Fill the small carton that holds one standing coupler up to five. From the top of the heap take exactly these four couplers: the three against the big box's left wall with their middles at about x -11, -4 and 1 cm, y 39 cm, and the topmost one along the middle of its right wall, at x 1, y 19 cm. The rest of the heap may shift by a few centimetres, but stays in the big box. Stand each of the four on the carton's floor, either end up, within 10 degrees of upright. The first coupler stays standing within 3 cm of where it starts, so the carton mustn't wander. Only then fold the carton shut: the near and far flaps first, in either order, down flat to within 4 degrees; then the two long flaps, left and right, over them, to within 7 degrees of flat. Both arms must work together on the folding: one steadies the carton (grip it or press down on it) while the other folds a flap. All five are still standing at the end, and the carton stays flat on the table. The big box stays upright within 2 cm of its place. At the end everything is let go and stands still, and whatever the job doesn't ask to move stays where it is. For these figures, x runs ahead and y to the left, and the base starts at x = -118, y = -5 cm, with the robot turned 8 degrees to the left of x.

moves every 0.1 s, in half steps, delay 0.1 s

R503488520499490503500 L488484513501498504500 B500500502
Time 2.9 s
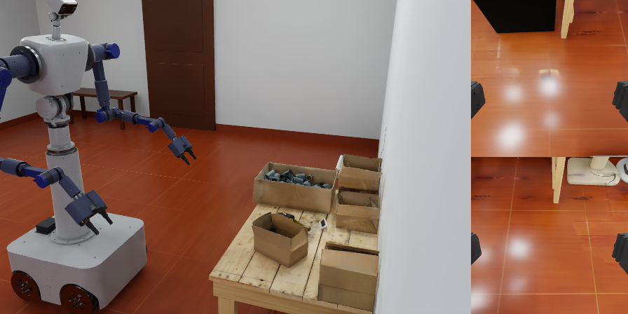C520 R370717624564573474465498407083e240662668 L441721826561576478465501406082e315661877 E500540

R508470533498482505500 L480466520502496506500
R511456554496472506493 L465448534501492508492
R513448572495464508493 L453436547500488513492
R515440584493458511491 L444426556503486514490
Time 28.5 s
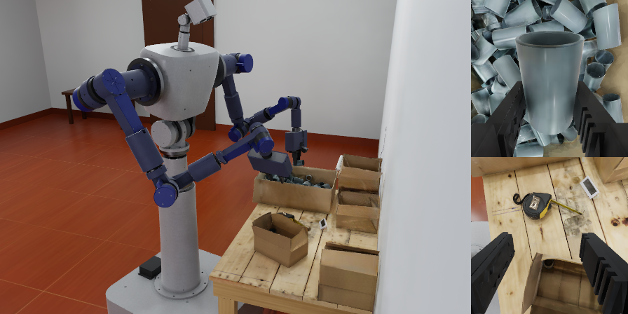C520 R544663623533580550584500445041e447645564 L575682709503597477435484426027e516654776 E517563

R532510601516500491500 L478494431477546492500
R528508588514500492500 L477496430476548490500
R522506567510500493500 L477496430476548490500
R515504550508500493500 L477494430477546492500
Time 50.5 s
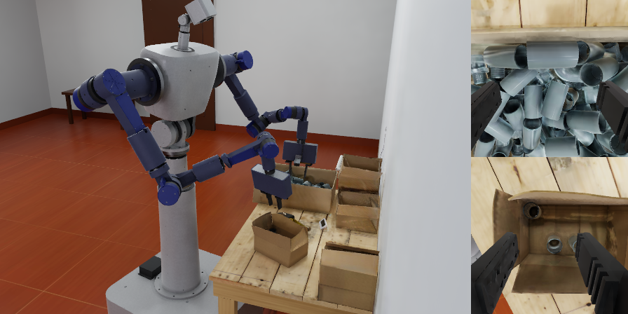C520 R540681601518596520572501431035e449644564 L574690692493599488407498536061e541646775 E517563

L496512495495500491500
L493526490493500483500
L488538489491500476500
L487544485489498470500
L489544491495500485500
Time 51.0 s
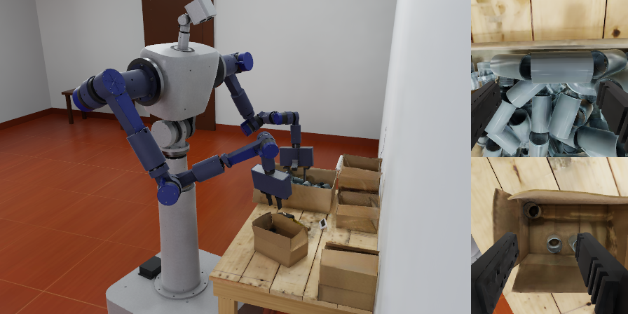C520 R540681601518596520572501431035e449644564 L574696690509598482408515535061e535646779 E517563

L496538493
L503528495
L501520498
L499510498
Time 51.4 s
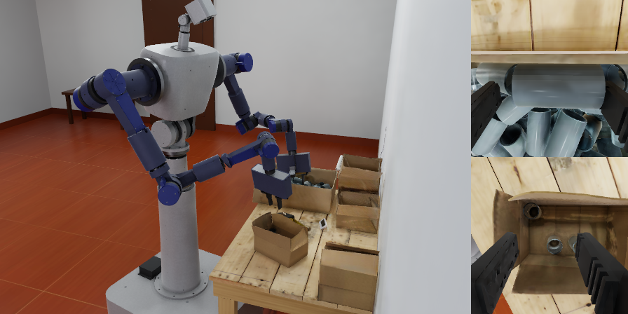C520 R540681601518596520572501431035e449644564 L573703689513597481408519535061e530647782 E517563

hold
hold
hold
L500500500500500500494
L502500499500498500494
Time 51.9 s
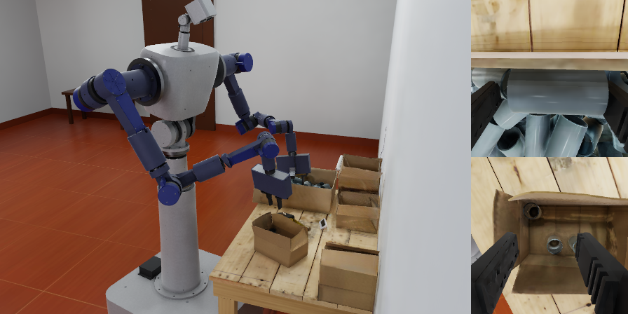C520 R540681601518596520572501431035e449644564 L573704689513597481408519535060e529647782 E517563

L500500500500500500487
L500500500500500500487
L500500500500500500487
L500500500500500500494
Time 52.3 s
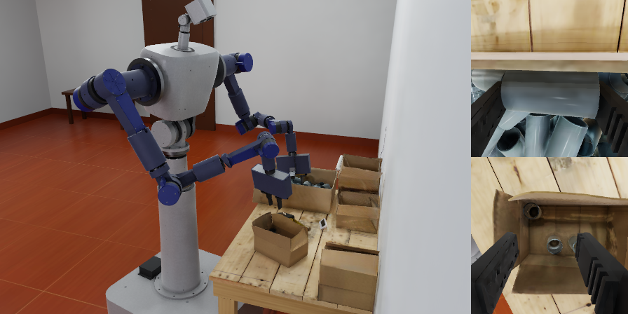C520 R540681601518596520572501431035e449644564 L573704688513597481408519535050e529647781 E517563

L500500500500500500494
L499482502500500500494
L496466507500500500504
L493444504499498502500
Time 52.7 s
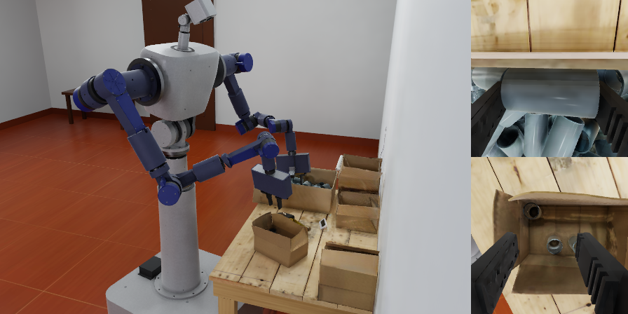C520 R540681601518596520572501431035e449644564 L572702689512597481408519535050e530647781 E517563

L492426500497494505500
R504494515505500496500 L491432484495480520500
R507490531508498493500 L491442467494466535500
R512484549513494488500 L488450449493462540500
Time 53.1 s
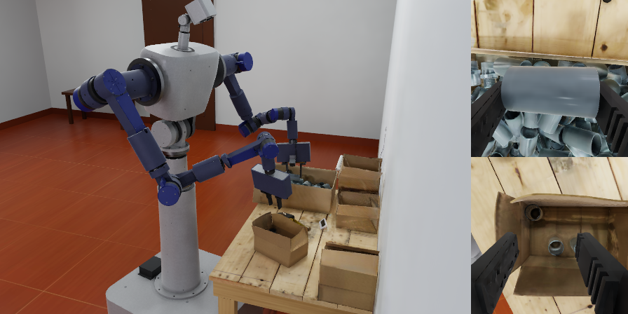C520 R540681603519596522573502431035e449644565 L570688688504598480403508523050e533648776 E517563

R516478564518492484500 L482456439491462540500
R519472582522490481504 L480470445491462540500
R523468593525488478500 L483482457490462538500
R524466597527488480500 L484488461490462538500
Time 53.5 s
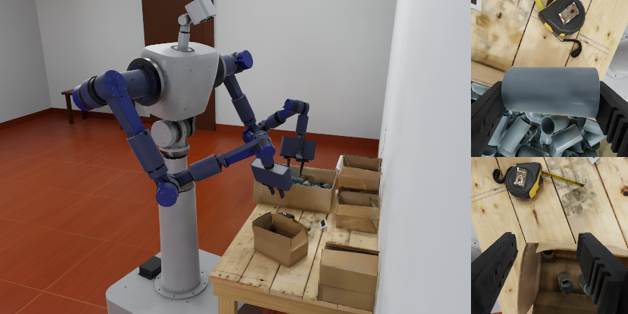C520 R544676618529588537577502436038e446646570 L567680677482594471403479493050e536653760 E517563

R524466597527490480500 L482490459491462540500
R520470584524492481500 L481490457491462540500
R517474572520492484500 L481490456493462540500
R511482553515494487505 L480490454493462540500
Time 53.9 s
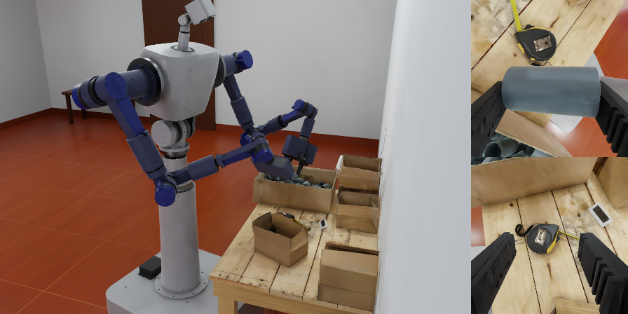C520 R549669637538574555582501443039e443648578 L563678668465583457420450468050e531657751 E517563

R509486539512496490505 L478492454491462540500
R504494520505496496500 L479492456490462538500
R499498504 L479492456492464538500
L484496465494472531500
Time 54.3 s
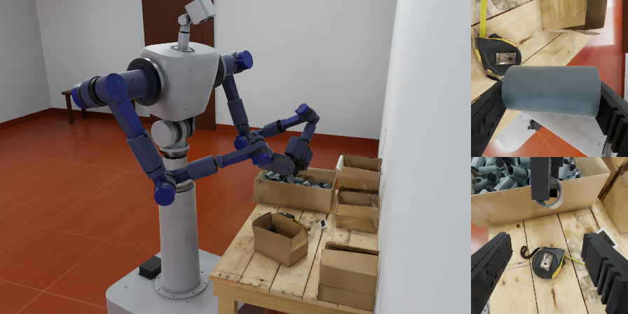C520 R550667644540568561584500445043e442648581 L559676658457568441451428452050e523660744 E517563

L488496474496480522500
L494498487497490511500
L497500497
hold
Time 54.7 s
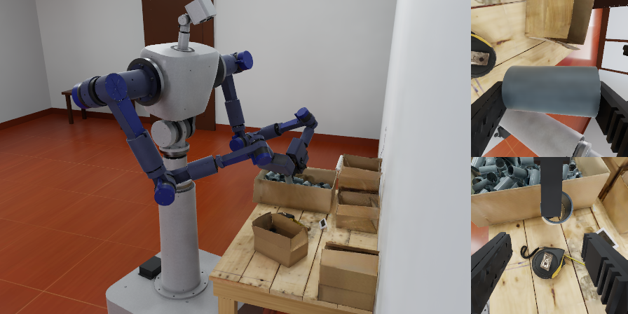C520 R550667644540568561584500445043e443648581 L557676654456561434468421449050e517661741 E517563

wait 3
R510506507495498504500
R519510515488492508500
R526514524486490508500
R529520529484490509500
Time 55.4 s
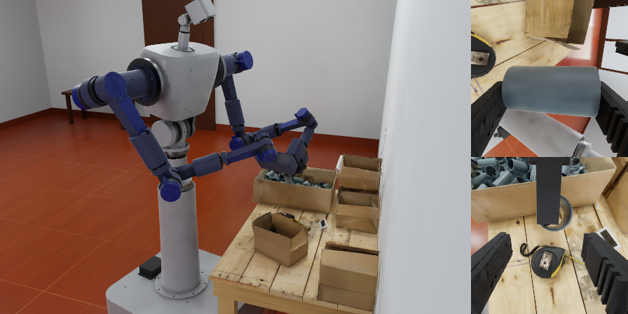C520 R553668647535573559586501448043e447644582 L557676654456561434468420449050e517661741 E517563

R522522525491494505495
R514520519498498501495
R505514511500500500491
R502502501500500500491
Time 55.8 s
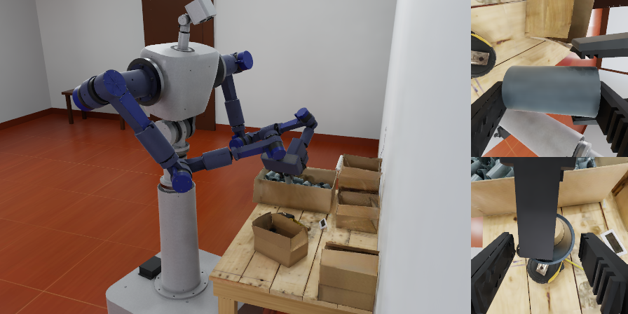C520 R557673651530577556588501452038e454639585 L557676654456561433468420449050e517661741 E517563

R500500500500500500491
R500500500500500500491
R500500500500500500491
R502500499500500500491
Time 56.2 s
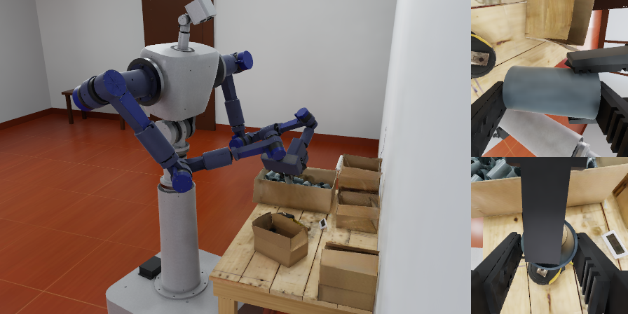C520 R557673652530577556588501452029e454639585 L557676654457561433468420448049e517661741 E517563

R500500500500500500491 L500500500500500500504
R499500498500500500495
R500500500500500500495
R500500500500500500495
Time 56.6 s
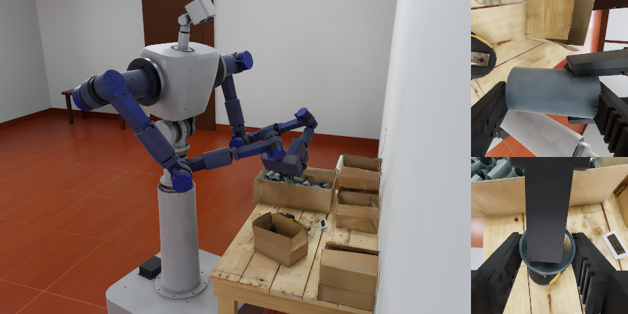C520 R556673652529577556588501453028e454639585 L557676654457561433468420448048e517661741 E517563

R500500500500500500506
hold
hold
L500500500500500500514
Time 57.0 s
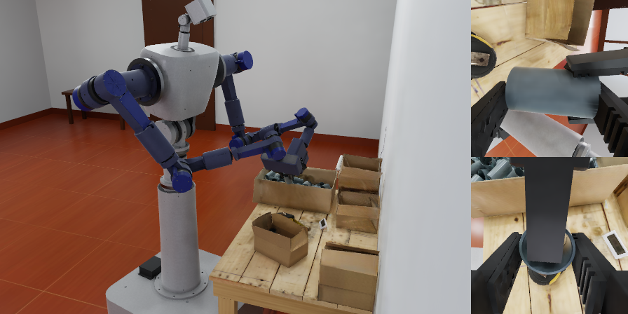C520 R556673652529577556588501453028e454639585 L557676654457561433468420448048e517661741 E517563

L500500500500500500514
L500500500500498500507
hold
hold
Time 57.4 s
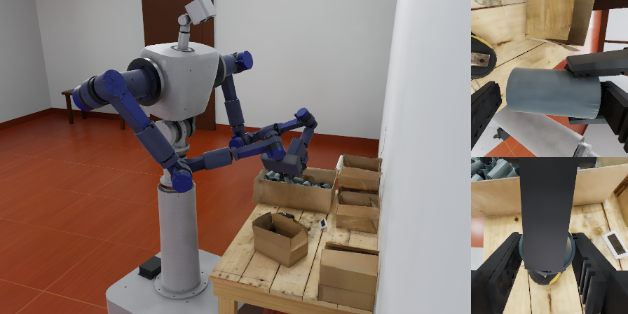C520 R556673652529577556588501453028e454639585 L557676654457561433468420449061e517661741 E517563

hold
L507490510
L514480521
R497490490498502501500 L523474543501506498500
R491480484495504504500 L529476564501510498500
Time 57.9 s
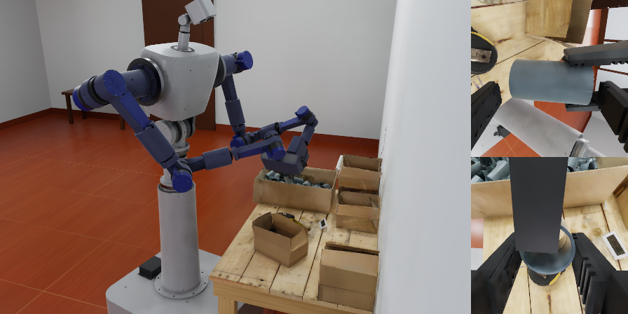C520 R557672651530577556588501452028e455639585 L559673659455561434467421449061e521660744 E517563

R484480465492506507500 L528494583505530494496
R481482447490508507500 L527510599508548491500
R476504424484512511500 L529518606509552489494
R473522406481516514500e497506453 L527520609509552489495
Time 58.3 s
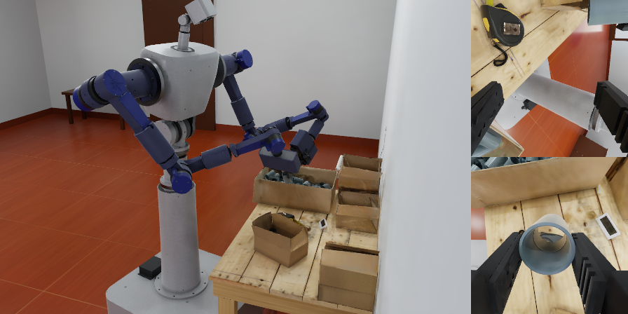C520 R553670643529583549585502447028e455639581 L564673677443565450451424458057e533657750 E517563

R471530400480516516500e496506451 L526520611510550491493e575450574
R472532396478514517500 L528522611510550491495e571444581
R470530396480516516500 L529524614509552489494
R471528398479516514500 L528522613509550489495
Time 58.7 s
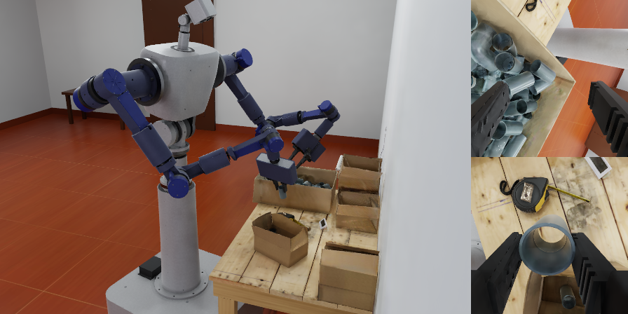C520 R547676621523592532578502437028e454641572 L569678700434572480432430478049e548647763 E517563

R474526412483512513500 L525522609509550489494e541448557
R478522425487512512500 L525522609509552489495e539442564
R484516444488510508500 L527528607512550490494
R488512460491506505500 L525532593510548491500
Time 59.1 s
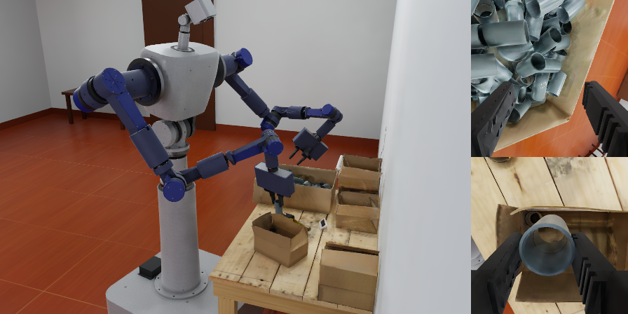C520 R542681603516597518571501429028e452641565 L574683724437577511423437504042e556637774 E517563

R494506479 L520548569507542490500e517462537
R498500494 L515560552508536491500e515466531
L509550539507526494500
L509538522503518495500
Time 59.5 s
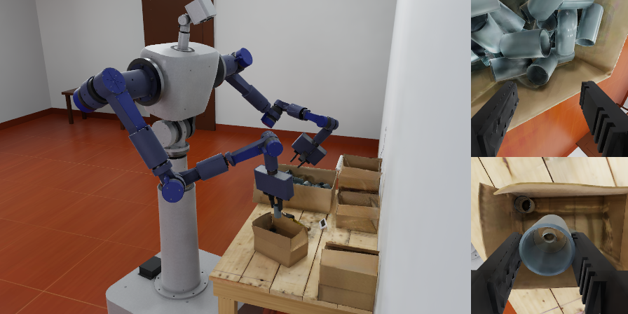C520 R541682599515598515569500428028e452642563 L578694738450579534424441526039e559631780 E517563

L503520510501510498500
L501506502
hold
hold
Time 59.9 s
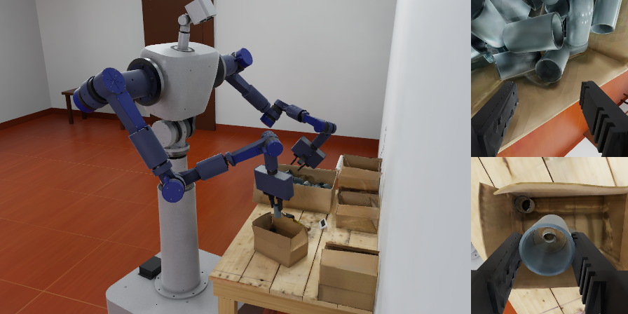C520 R541682599515598515569500428028e452641563 L578697740452580537425441529039e559631780 E517563

R500514500499500502500 L497508503
R501528502497500505500 L492514507
R503550503495502506500 L486520510501500502500
R504566505493502506500 L485524513
R501574502495500506500 L486522510e501490512
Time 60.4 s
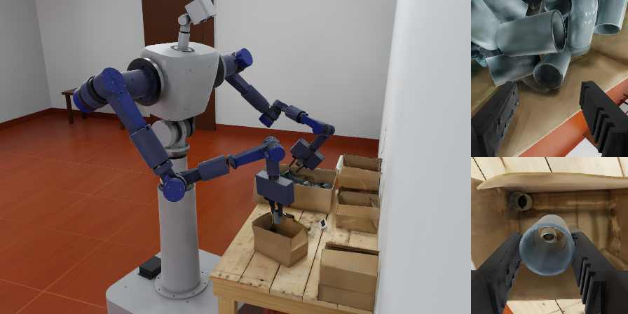C520 R541690598512599512569500427028e452641564 L576700741451579537425441529039e558631781 E517563

R501580502 L488518510e503488512
R501574502 L494510508
R501566502
R498552501
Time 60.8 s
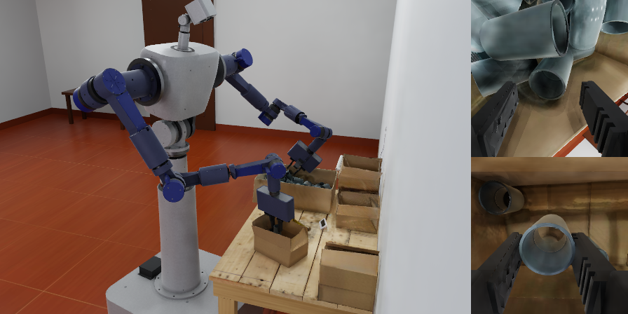C520 R542706599510599510568501427028e451642566 L574703743451579537425440529039e557630783 E517563

R498538501
R500528500
R498524501
R498514501 Le508492500
